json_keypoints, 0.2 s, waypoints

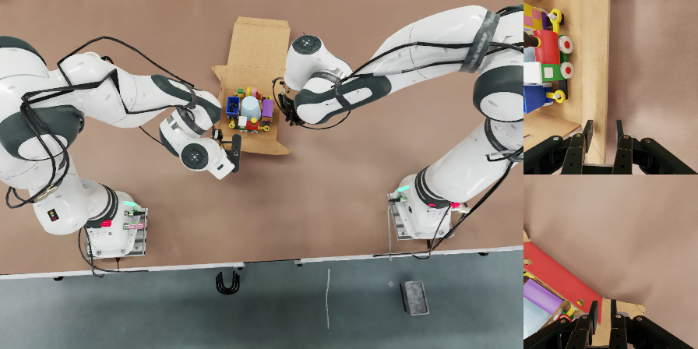R 258 -97 126, -7 5 -100, -84 -53 3, 19. L 207 154 43, 43 -7 -90, -88 16 -44, 33. Camera -255 16 1139, 31 0 -95, -6 -100 -1
{"right": {"points": [266.0, -102.9, 245.9, 274.4, -86.7, 125.6, 241.1, -107.8, 126.9]}, "left": {"points": [154.9, 163.1, 150.3, 183.7, 158.5, 30.9, 230.5, 150.1, 54.3]}}

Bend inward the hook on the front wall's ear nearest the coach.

{"right": {"points": [241.4, -113.5, 239.4, 258.7, -104.0, 119.3, 223.2, -122.4, 119.4]}, "left": {"points": [154.5, 164.8, 152.0, 183.7, 159.6, 32.9, 229.5, 151.3, 55.7]}}
